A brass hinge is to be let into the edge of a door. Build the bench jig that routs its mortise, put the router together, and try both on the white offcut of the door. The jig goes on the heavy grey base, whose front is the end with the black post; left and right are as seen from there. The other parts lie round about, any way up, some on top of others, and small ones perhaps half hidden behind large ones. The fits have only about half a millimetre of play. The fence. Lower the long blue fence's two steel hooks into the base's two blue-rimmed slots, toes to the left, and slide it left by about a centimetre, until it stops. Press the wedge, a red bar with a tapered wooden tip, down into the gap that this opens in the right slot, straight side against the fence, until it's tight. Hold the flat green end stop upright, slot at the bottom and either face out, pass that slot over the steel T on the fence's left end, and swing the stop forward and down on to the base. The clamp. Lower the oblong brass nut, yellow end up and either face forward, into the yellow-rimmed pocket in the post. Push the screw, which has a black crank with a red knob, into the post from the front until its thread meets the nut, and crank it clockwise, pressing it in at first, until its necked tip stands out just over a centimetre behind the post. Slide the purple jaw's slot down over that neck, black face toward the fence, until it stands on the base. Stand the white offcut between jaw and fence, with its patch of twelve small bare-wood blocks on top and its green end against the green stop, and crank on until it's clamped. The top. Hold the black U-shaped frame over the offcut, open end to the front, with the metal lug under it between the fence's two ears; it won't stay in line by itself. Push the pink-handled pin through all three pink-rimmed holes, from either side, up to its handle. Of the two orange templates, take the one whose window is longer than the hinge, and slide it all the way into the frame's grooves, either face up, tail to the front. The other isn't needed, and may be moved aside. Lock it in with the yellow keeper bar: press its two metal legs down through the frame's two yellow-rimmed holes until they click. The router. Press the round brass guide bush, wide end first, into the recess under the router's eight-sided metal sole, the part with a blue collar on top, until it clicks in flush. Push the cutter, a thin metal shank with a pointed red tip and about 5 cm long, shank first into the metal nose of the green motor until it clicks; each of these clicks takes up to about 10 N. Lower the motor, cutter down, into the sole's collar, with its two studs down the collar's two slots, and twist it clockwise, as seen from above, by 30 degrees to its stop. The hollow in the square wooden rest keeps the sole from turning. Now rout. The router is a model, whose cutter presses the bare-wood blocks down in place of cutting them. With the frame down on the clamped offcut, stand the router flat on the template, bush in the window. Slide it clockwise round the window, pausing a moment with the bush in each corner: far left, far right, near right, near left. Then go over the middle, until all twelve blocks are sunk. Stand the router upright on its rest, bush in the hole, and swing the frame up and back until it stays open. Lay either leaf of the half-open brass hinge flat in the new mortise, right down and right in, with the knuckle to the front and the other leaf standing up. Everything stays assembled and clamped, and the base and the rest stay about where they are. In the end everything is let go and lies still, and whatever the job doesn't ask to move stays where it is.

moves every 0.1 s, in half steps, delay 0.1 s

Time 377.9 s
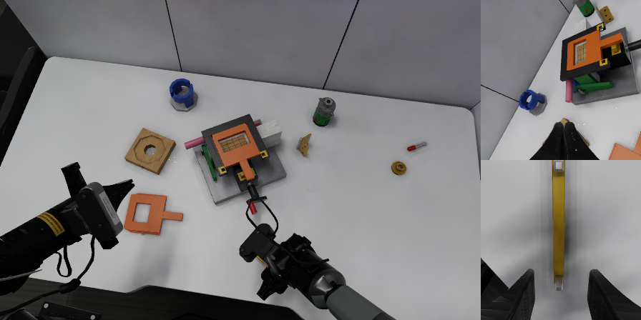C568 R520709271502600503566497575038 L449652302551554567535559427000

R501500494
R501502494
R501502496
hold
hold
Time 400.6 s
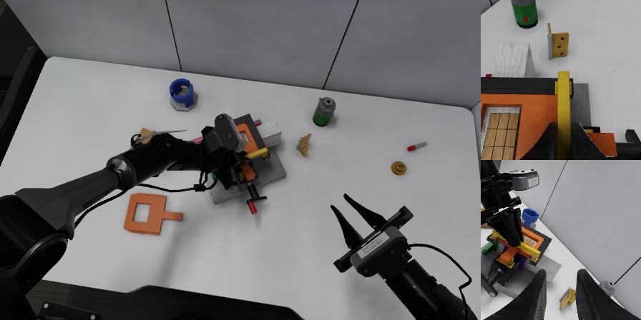C568 R540653294448519583573460555021 L500690330568569527539498408009

L497538492497504509492
L494542491497504509492
L492546489497504509492
L494538489497504509492
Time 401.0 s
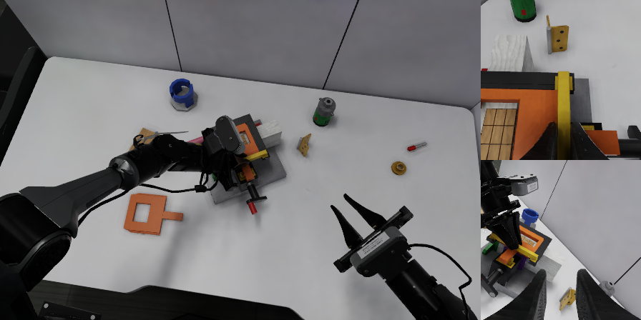C568 R540653294448519583573460555021 L500693329567570526538498408009

L492544487495504509492
L491548485495504509492
L489550486493504509492
L489556484494506511492
L487560482492506512492
L485566480492506513492
L484570478492506513492
L482574477490506514492
L482578475490506516492
L479584473489508516492
L477588473489508516492
L477592469487508518492
L500500500500500500492
hold
L498512498
L497514496
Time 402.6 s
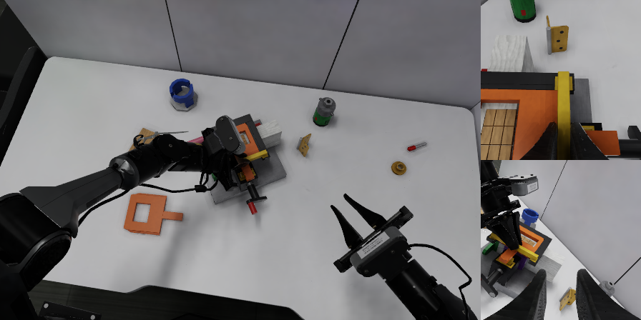C568 R540653294448519583573460555021 L500693329567570526538498408009

R520508523494506503527 L497508496
R540518544491512506527 L497500496500502500492
R555522560489518508515 L497496496
R544516545491514508500 L500496498
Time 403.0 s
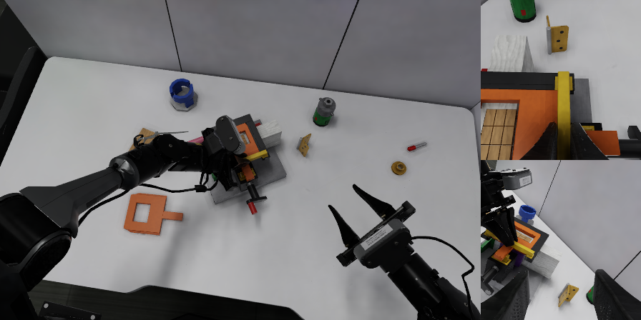C568 R543655298450521584575463555046 L500693329567570526538498408009

R548518545493516505500
R553526548491518508500
R564532556487520508500
R550524542491516506500
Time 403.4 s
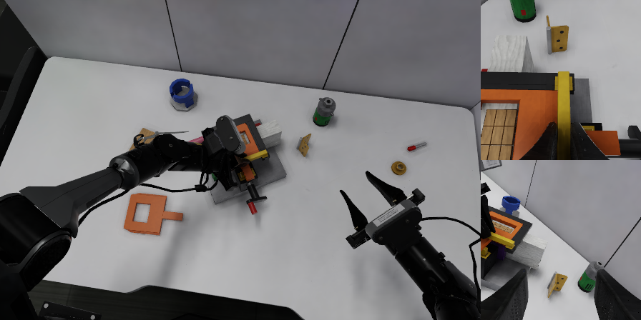C568 R551659305455524586581470550048 L500693329567570526538498407009

R549526538491516506500 L500500498
R553532540491518508500
R565542548489520508500 L500502498
R548530534491516506500
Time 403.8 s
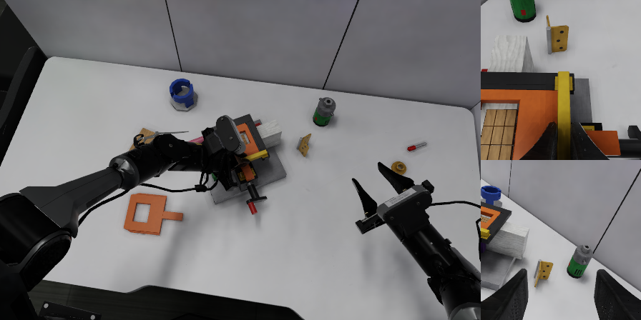C568 R559665312461527588586476545048 L500693329567570526538499407009

R550532532490516504500 L500502500500500500514
R554538533491516506500 L500502500500500500509
R564548540489518508500 L500502498500500500505
R547536529491514506500
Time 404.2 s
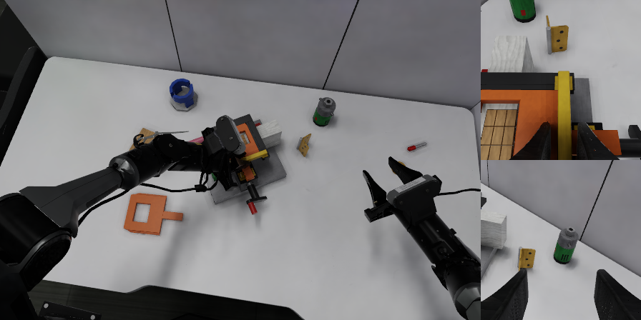C568 R567671318467531589590481540048 L500693329567570526537499407018

R549538524490516504500
R553544526491516506500
R564556530489518506500
R548540520492514503500
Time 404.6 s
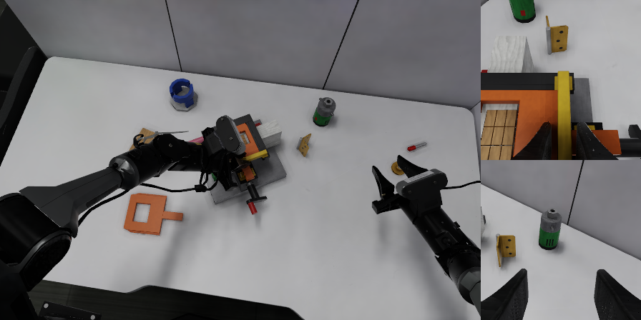C568 R574679322473535590593487534048 L500693329567570526537499407018

R546542519492514503500 L491494497
R550548518491516506500 L485484494
R558560521489518506500 L479476493
R545544515490514504500 L485476494
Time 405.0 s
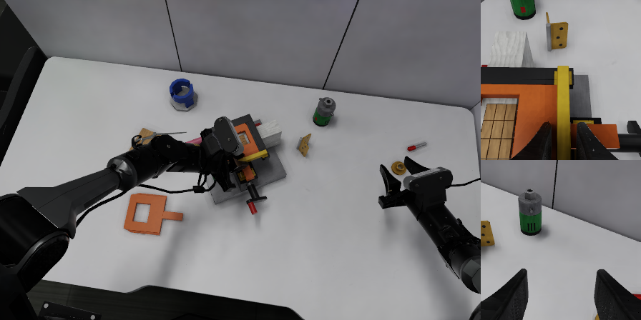C568 R582687325478539589596492527048 L499692329566570526538499407018

R544546511490514504500 L485478492
R549554512490514504500 L482478491502500500500
R557566513489518506500 L478474490
R544548507490514504500 L485480492
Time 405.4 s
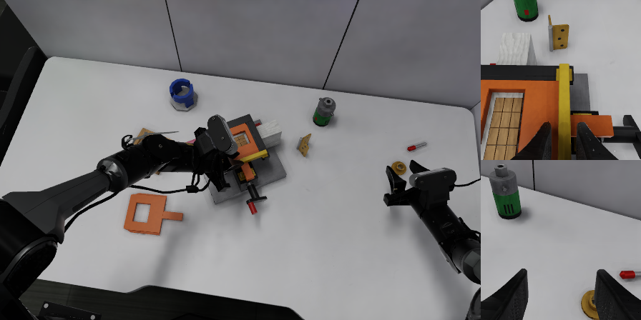C568 R589696327483543588598496521048 L496689328566570527538499408018

R541548505492514503500 L475472486507492503500
R543556505490514504500 L463466476511486504500
R551568504489516506500 L453458473515480504500
R539550502490512504500 L467466485514486502500
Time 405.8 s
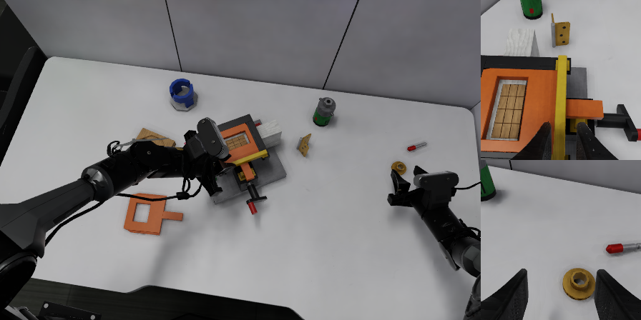C568 R596706328488548587599501514048 L491685324564570531542502409018

R522524500496508501500 L461466482516482501500
R511504502 L449464476521478503500
R507498503 L440460472520476501500
R504498501 L435458473522474498500
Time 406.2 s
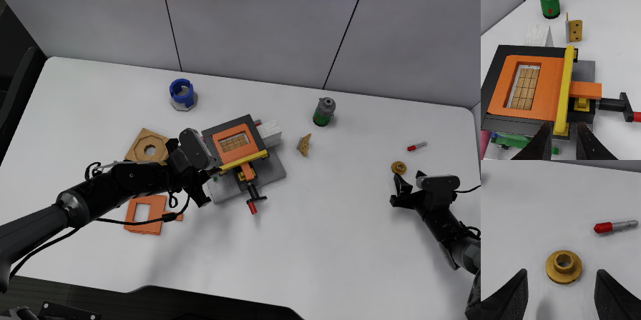C568 R599711327491550586600502510048 L483680320560568543551510414018

R504498501 L431460473524474498500
R502498502 L428464472524474496500
L424466472526474496500
L422470473525476494500
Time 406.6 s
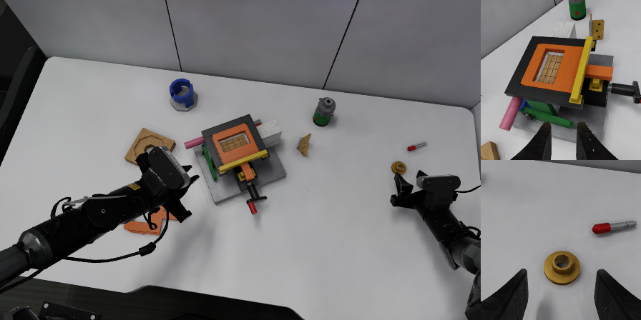C568 R599711327491550586600502509048 L472674314553561558562519424018

L427472476525478494500
L449476484519484495500
L457478487517488495500
L462482488515488495500
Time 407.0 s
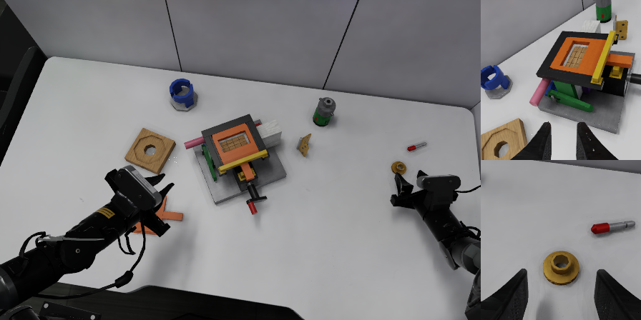C568 R599711327491550586600502509048 L460671309547554570570525433018

L462484490515490495500
L468484493513490496500
L475484494513492496500
L479486495512494496500
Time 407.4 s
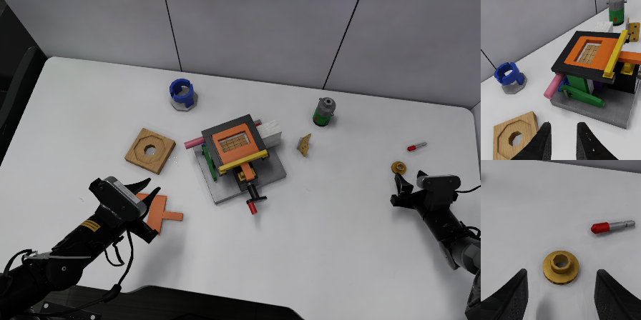C568 R599711327491550586600502509048 L455670307545549575574527439018

L481488497510494498500
L484488499510494496500
L484486499510496498500
L482488499510494498500
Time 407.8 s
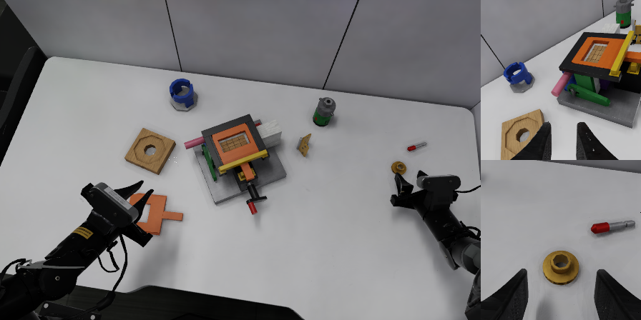C568 R599711327491550586600502509048 L452669305543546578576528442018

L488488500508496499500
L494490503508498499500
L498490502
L499490504
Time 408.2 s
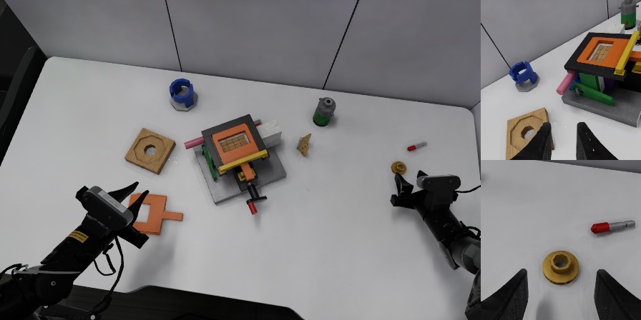C568 R599711327492550586600502509048 L450669305542544579577529443018

L499488504
L499488504
L499492504
L498494502
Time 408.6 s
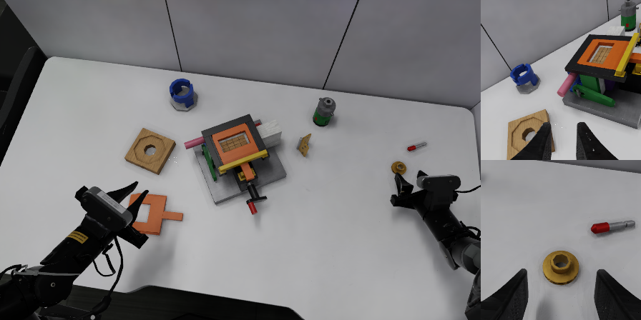C568 R599711327492550586600502509048 L450668305542543580577529444018

hold
hold
hold
hold
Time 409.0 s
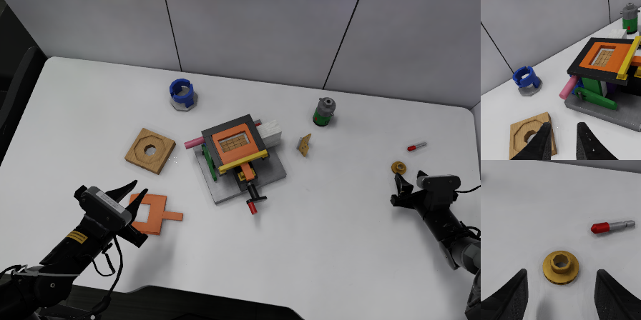C568 R599711327492550586600502509048 L450668305542542581577530444018

R496508515
R494514527
R494516525
R491520522
R493520519
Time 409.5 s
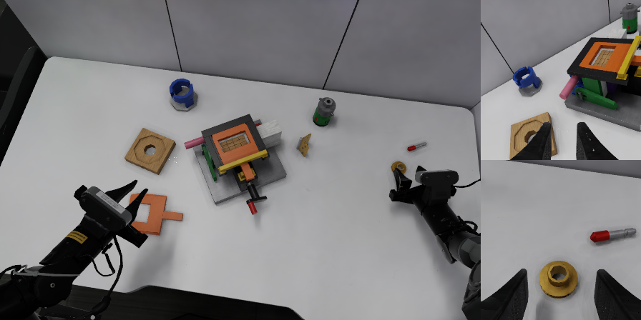C568 R600711331492549587600501508048 L450668305542542581577530444018

R493520519
R493518517
R494516511
R494516511
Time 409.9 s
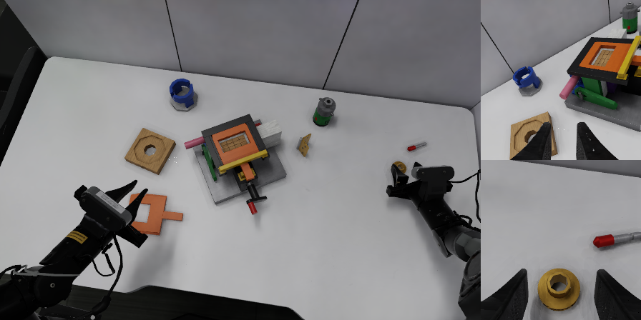C568 R599713334492550587600501508048 L450668305542542581577530444018

R494516513
R494516511
R495514509
R495512505
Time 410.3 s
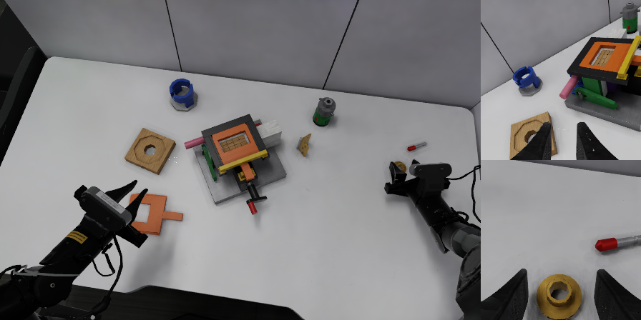C568 R599714336492550586600501509048 L450668305542542581577530444018

R496510503
R494510501
R496510501
R494510501
R496508501
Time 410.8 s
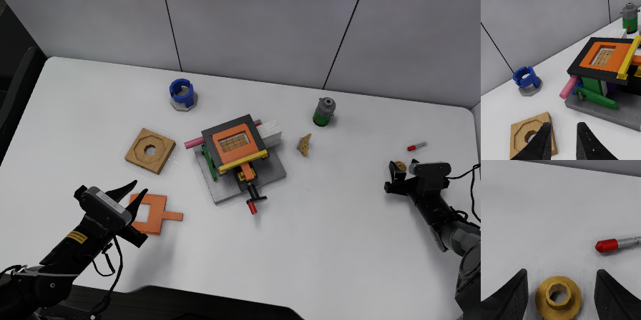C568 R599715337492550586600501508048 L450668305542542581577530444018

R496506499
R498504500
hold
R498502500500500500460
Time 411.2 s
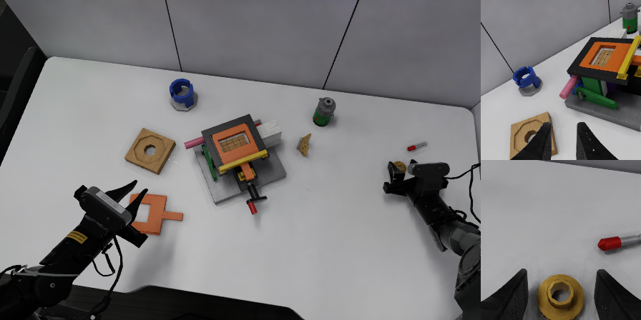C568 R598716337492550586600501509048 L450668305542542581577530444018

R500500500500500500460
R500500500500500500467
R500500498500500500482
R500500498500500500482
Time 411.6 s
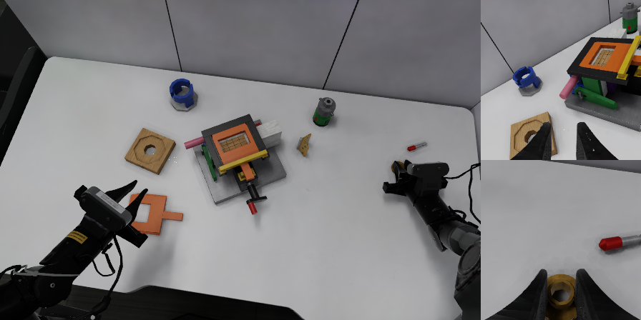C568 R598716337492550586600501509019 L450668305542542581577530444018

R500500498500500500482
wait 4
R500478500 L506494501510508511540
R498456502 L512486502519516519540
R497436517497516505490 L519480503527522526529
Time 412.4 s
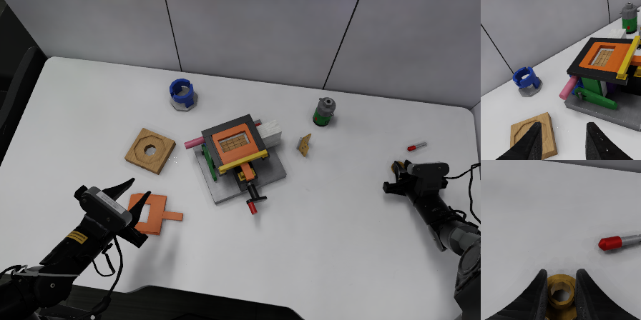C568 R599715337492550586600502508019 L450667305543541581576532443041

R495422529495528509490 L523476502531526529510
R485424533494538515490 L525474502533526529500
R483426531493542521490 L527472502533526529500
R476430526494542525490 L528472499533526529500
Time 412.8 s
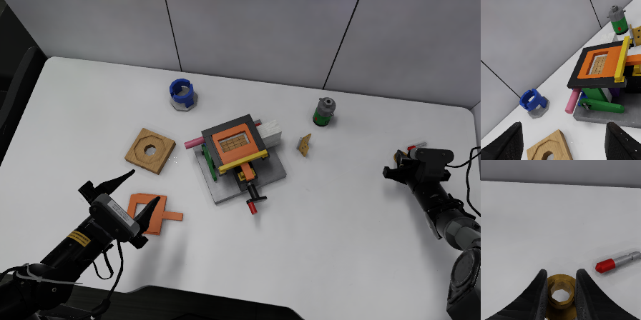C568 R597706340502554584600507493019 L453664305548535581562552441060

R469430521494542527490 L530472499533526529500
R458432513495538531490 L532470497535526529500
R448434507495536533490 L532468497537526526500
R437436500494534537490 L534470494537526526500
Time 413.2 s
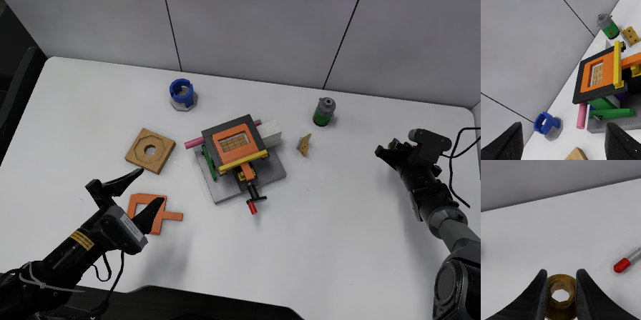C568 R590697342512560579593521470019 L457660304555529579543571444060

R430440496494530537490 L534470494535524525500
R451454498496520527490 L526480498525516518500
R448456495496516527490 L524482496523516516500
R439456490495514529490 L526482496525518518500
